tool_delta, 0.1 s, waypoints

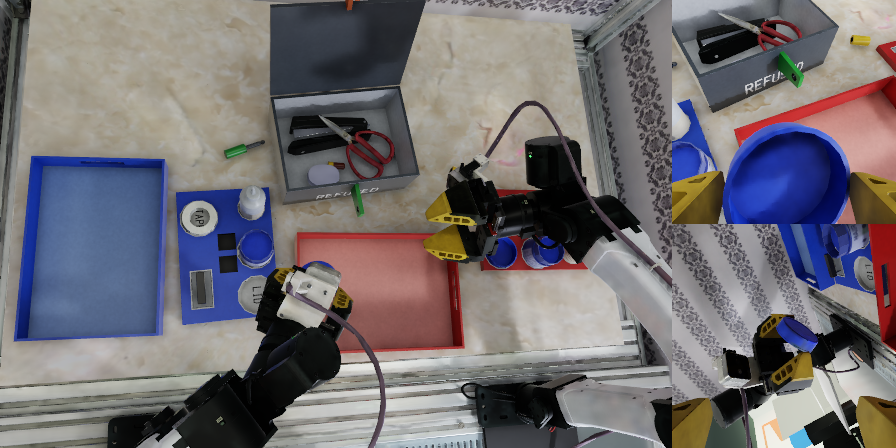R 261 640 140, -96 23 -17, 28 89 -35, 72. L 98 677 62, 39 57 72, 91 -14 -39, 60. Camera 860, 18 96 22, 98 -19 0

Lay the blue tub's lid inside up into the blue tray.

R500500500500500500501 L454464491498467508459
